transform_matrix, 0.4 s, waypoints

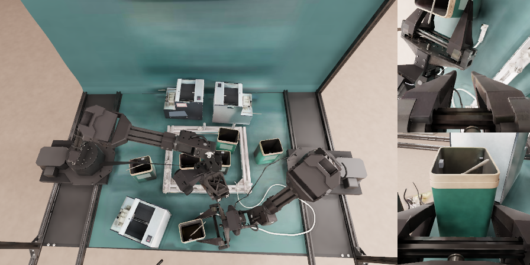R -254 2 70, -24 97 -10, 97 24 0, 63. L -146 -41 160, -44 -6 -90, 76 51 -41, 18. Camera -315 4 979, 45 1 -89, 4 -100 1
right matrix: -0.022 0.971 -0.237 -0.254 0.096 0.238 0.966 0.002 0.995 -0.002 -0.099 0.070; gripper: 0.063
left matrix: -0.480 0.759 -0.439 -0.146 0.860 0.507 -0.064 -0.041 0.174 -0.408 -0.896 0.160; gripper: 0.018

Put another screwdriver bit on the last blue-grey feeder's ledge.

right matrix: -0.023 0.971 -0.237 -0.254 0.097 0.238 0.966 0.002 0.995 -0.001 -0.100 0.070; gripper: 0.052
left matrix: -0.158 0.842 -0.517 -0.212 0.967 0.237 0.090 -0.025 0.198 -0.486 -0.851 0.169
